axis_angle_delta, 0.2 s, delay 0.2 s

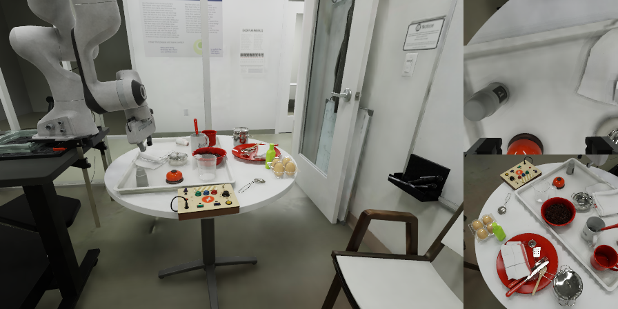R 272 -91 142, 12 -5 -99, 20 98 -2, 60. Camera 441 -1025 441, 18 92 -35, 98 -19 0

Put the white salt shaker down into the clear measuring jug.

position: 1.2 6.2 0.0; rotation: -0.31 -0.73 -0.61 5.3; gripper: 6.3
